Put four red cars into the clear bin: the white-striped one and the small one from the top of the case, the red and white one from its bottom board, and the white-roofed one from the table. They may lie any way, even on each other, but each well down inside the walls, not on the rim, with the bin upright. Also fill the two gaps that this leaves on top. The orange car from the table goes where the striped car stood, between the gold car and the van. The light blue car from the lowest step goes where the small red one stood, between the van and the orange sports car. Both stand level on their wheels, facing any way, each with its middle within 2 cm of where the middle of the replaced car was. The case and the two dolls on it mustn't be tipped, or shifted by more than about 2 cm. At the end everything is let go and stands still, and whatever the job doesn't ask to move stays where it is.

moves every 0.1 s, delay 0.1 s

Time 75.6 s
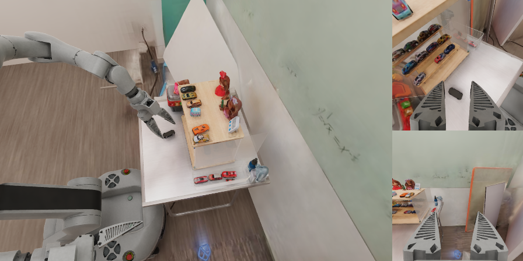C558 R461667254592537516517499402119e300615245 L463719379542589483438515423081e357619425

L510504516511509511500
L511503514511509511500
L513502512511509510500
L514502510510510510500
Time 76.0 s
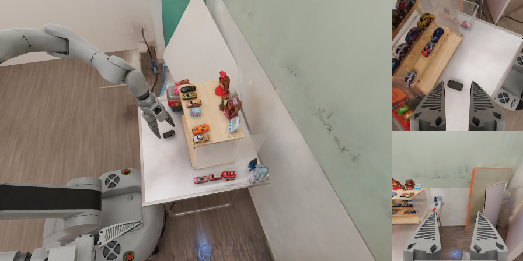C558 R461667254592537516517499402119e300615245 L461726383522597493424512436081e377614424

L513503508509510511500
L516496506505505505500
L516496502505505503500
L504506502506507507500
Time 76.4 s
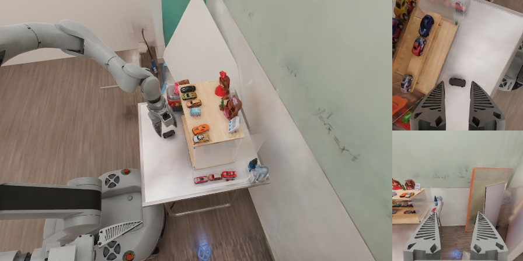C558 R461667254592537516517499402119e300615245 L462729386508600502417508445081e393609420

L506504500505507507500
L511498500503504502500
L508500499502503502500
L502504500503504504500
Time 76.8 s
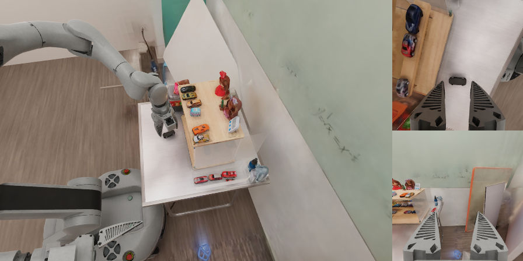C558 R461667254592537516517499402119e300615245 L462731387500600507413504451081e402607415

L504503500503504504500
L505502499502504503500
L504502499503504503500
L503503500503504504500e518491486
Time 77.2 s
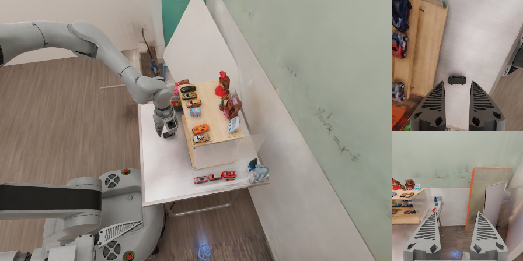C558 R461667254592537516517499402119e300615245 L461733388495599512411500455081e407606411

L505501498501503502500e514490490
L509497499
L505498499
L501500498
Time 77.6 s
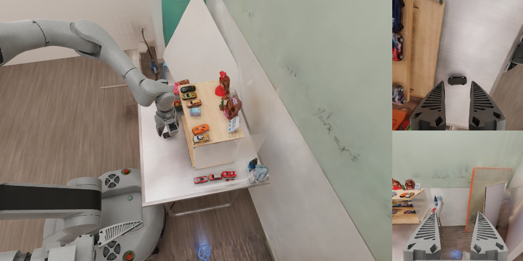C558 R461667254592537516517499402119e300615245 L462734388493599513410499457081e411604408

L501500498
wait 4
L500508501500499500500
L500516502
L498520501
L498520500
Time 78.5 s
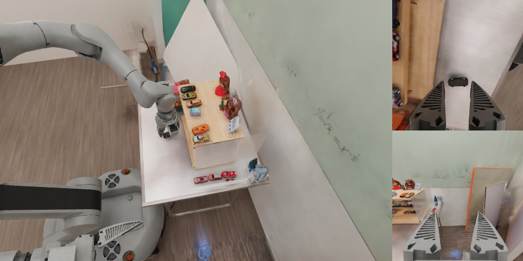C558 R461667254592537516517499402119e300615245 L462739389493599513410500457081e411606407

L498512500
L499504499
L501500499500499500468
L501500499500499500468
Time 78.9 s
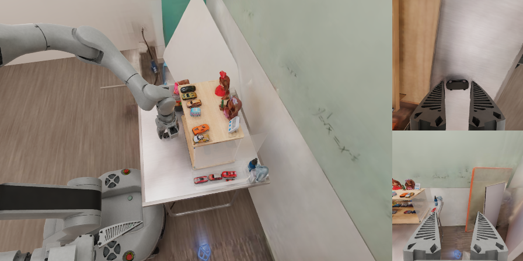C558 R461667254592537516517499402119e300615245 L462742389493599513410499457066e411608406

L500500500500499500484
L500500500500499500484
L500500501500499500484
L500492501
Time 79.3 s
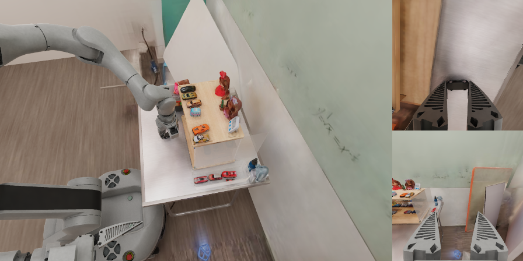C558 R461667254592537516517499402119e300615245 L462742388493599513410499456065e411608406

L500484501
L502471501
L503464502
L504475503
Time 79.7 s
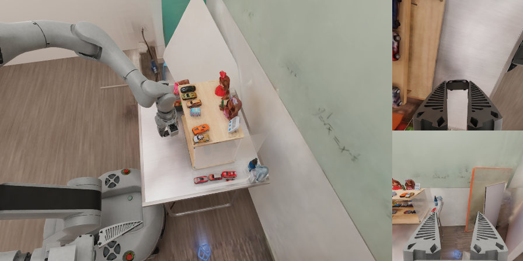C558 R461667254592537516517499402119e300615245 L462732388493599512410499456065e411604408

L503490503
hold
hold
hold
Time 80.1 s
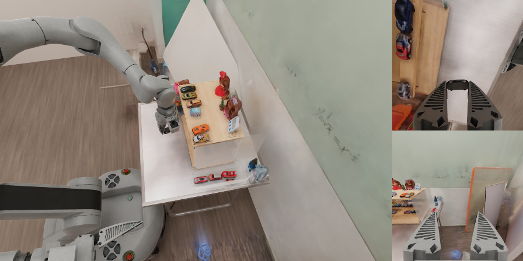C558 R461667254592537516517499402119e300615245 L463730389493599513410499456065e407602411

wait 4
L497501496494498495490
L495502492489496490490
L489506495487495489490
L485508494486495490490
L485508494486495490490
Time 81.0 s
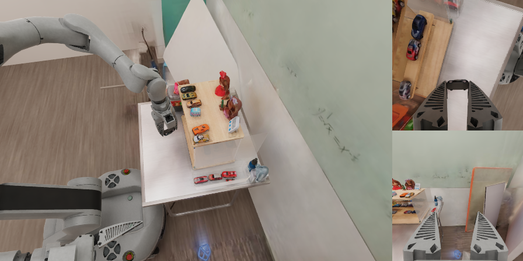C558 R461667254592537516517499402119e300615245 L463729385509599495414505449065e393604421

L484508494486495490490
L485508494486495489490
L486508494487495489490
L486507494487495489490
